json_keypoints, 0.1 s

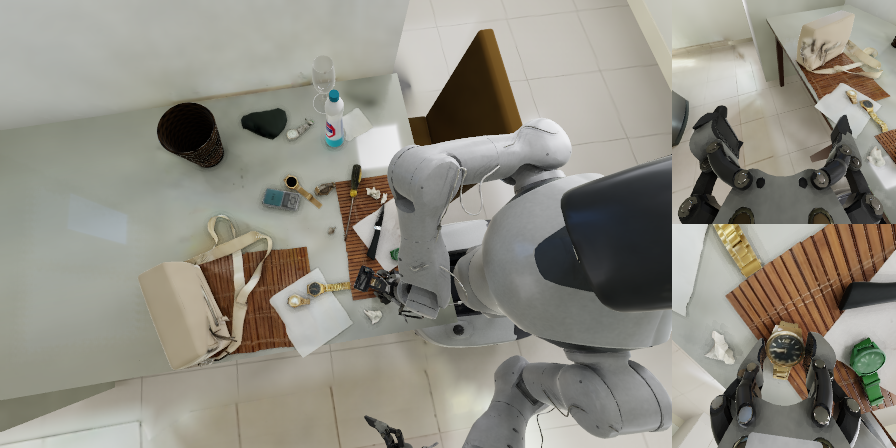R 323 -15 26, 33 -18 -93, -49 -87 0, 51. L 456 339 248, 93 -26 -27, -27 -96 -1, 121. Camera 459 14 1021, -2 -24 -97, -99 13 -1
{"right": {"points": [283.2, 6.3, 137.1, 340.1, 16.0, 26.0, 305.2, -46.4, 25.7]}, "left": {"points": [345.2, 370.1, 280.9, 437.1, 271.4, 247.0, 475.5, 406.6, 249.0]}}

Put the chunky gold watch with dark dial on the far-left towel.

{"right": {"points": [282.2, 5.8, 142.1, 333.9, 5.6, 30.8, 309.1, -38.8, 31.0]}}
